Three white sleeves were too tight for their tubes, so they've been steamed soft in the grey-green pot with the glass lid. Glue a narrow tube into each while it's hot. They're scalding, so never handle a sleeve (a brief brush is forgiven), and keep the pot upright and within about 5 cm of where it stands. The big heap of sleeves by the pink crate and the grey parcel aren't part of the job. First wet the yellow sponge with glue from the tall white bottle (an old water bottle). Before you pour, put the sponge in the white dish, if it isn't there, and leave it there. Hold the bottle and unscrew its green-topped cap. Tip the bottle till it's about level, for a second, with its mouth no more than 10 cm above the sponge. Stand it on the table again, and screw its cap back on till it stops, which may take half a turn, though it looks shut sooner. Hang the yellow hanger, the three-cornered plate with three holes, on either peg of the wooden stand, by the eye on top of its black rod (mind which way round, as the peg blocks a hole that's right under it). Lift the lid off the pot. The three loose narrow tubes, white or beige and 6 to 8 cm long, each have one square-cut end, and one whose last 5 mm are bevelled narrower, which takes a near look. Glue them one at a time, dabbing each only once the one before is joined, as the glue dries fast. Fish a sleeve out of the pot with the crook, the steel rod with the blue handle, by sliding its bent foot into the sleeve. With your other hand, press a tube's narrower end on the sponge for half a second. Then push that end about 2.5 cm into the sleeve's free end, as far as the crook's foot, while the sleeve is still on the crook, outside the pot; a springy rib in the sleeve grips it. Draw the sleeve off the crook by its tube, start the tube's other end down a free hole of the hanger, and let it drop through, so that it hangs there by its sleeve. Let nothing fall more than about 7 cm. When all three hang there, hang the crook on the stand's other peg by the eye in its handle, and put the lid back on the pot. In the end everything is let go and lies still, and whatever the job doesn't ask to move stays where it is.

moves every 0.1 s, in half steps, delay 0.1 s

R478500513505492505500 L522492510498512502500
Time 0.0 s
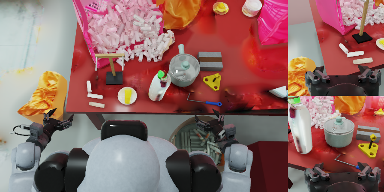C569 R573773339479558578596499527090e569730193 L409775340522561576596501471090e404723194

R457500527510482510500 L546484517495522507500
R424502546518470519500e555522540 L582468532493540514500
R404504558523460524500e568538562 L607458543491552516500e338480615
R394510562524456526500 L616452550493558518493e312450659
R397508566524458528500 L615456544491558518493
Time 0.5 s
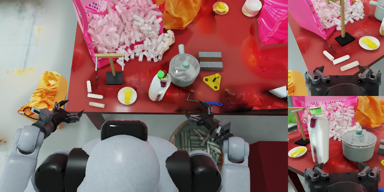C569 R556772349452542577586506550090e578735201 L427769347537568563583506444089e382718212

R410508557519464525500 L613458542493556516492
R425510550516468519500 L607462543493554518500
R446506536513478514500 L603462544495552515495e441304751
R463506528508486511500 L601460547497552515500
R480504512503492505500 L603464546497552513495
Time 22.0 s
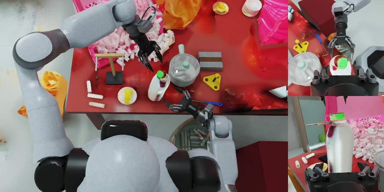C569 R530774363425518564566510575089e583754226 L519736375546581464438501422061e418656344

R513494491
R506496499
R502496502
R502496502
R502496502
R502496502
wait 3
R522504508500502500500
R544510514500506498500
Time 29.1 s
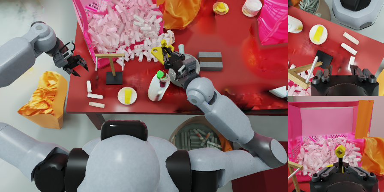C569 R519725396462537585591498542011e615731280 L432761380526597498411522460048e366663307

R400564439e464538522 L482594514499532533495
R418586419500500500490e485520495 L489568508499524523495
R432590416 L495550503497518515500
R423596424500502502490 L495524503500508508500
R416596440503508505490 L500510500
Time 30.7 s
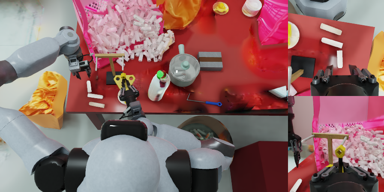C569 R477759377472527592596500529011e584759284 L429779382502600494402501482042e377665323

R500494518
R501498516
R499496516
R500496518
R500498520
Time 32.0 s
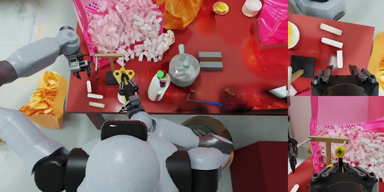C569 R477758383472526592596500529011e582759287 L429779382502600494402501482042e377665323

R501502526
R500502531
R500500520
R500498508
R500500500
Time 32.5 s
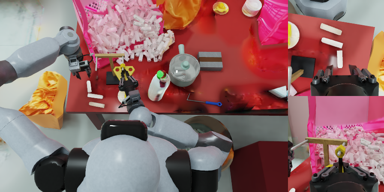C569 R477759388472526592596499529011e581759290 L429779382502600494402501482042e377665323

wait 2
R500500500500502500522
R500500500500502500522
R500500500500500500518
R502502500500500500506
R507496476
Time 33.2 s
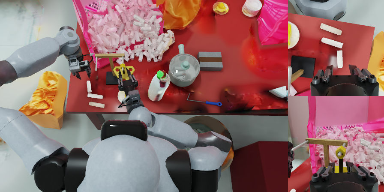C569 R477758388473526593596500528030e581759289 L429779382502600494402501482042e377665323

R513488454
R510488447
R507490456
R503496475
R500500490
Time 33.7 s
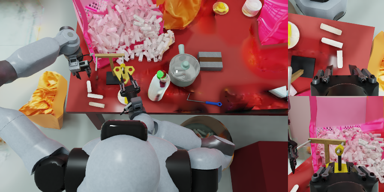C569 R479756380473526593596500528031e584759285 L429779382502600494402501482042e377665323

hold
hold
R505498497493490495505
R509492494488480490505
R522472498483466485513
R525468495474456483511
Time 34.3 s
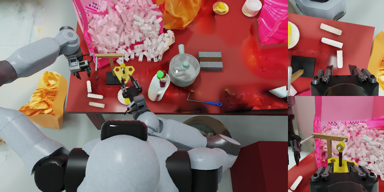C569 R480757377464536586592498539036e591752287 L429779382502600494402501482042e377665323

R551446508473458479516e605364573
R562438516473460477511e620284600
R588426539483480477508
R608432551489498476500
R608440549489506478500e550306506
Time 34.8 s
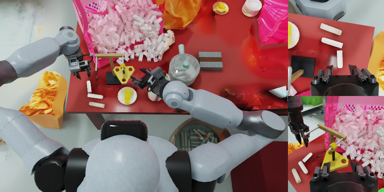C569 R494747378450563560575497566054e615713301 L429779382502600494402501482042e377665323

R608442551492512479500
R612456551492512481500
R616472548489508484500e508338458
R624498546487508486500
R628514545487508488500
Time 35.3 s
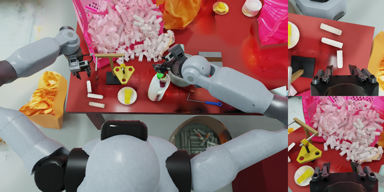C569 R520738388464576554577492563055e622673298 L429779382502600494402501482042e377665323

R619544535486504493500
R610558531487502495500
R605574523485502497500e502496491
R601574522487500498500
R588566521487500498500
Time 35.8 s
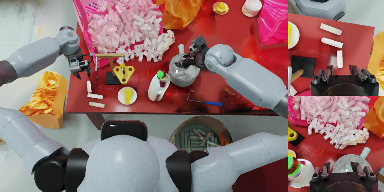C569 R546751395468584545577496563055e622663292 L429779382502600494402501482042e377665323

R575560517490502500500
R554542515494502499500
R540530508494500499500e485474517
R518512507e487470515
R511502506
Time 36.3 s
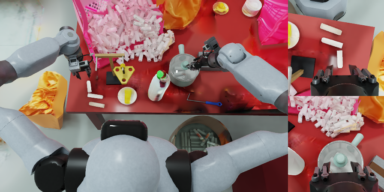C569 R560763397468587538577501564055e621662294 L429779382502600494402501482042e377665323

hold
R498496502
R498496502
hold
hold
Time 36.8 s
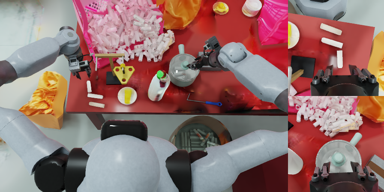C569 R561763398468587538577500564055e620660295 L429779382502600494402501482042e377665323

hold
R491512506
R484524511
R479540517
R478546521e472490551
R483542518e471486547
R494536511
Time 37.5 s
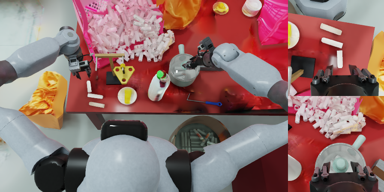C569 R556770402467586538577501564055e616660303 L429779382502600494402501482042e377665323

R501522506500502498460
R500510500500502500460
R500502500500500500460
R498500498500500500466e487480509
R500502498500500500466e487480509
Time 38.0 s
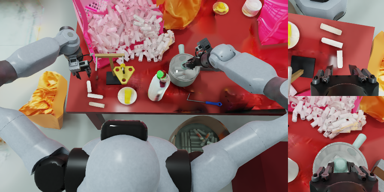C569 R556773403468587539577500563035e614659306 L429779382502600494402501482042e377665323

R502502498500500500466
hold
hold
hold
hold
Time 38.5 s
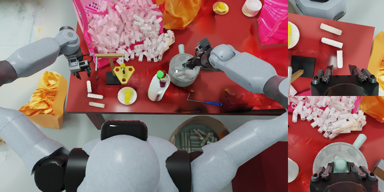C569 R555773403468586539577500563034e613657307 L429779382502600494402501482042e377665323

hold
hold
R500486500
R500472500
R531458500
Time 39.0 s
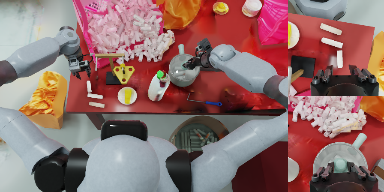C569 R556772402468587538577501563034e614656305 L429779382502600494402501482042e377665323

R563452499
R602470500e525494450
R618484498e523502452
R629500494
R627502494
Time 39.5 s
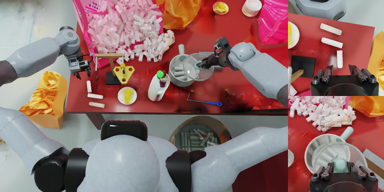C569 R575767399468587537577501564034e618656296 L429779382502600494402501482042e377665323

R624512489
R623520485
R620534476e525546464
R615542472e524550469
R608548470
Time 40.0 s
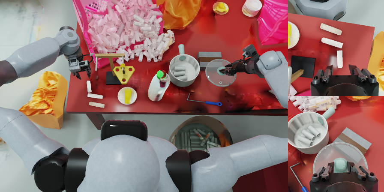C569 R605774393468587537577501564034e623663288 L429779382502600494402501482042e377665323

R606548470
R598556470
R590564471
R554560485e501536516
R522556500e498534521
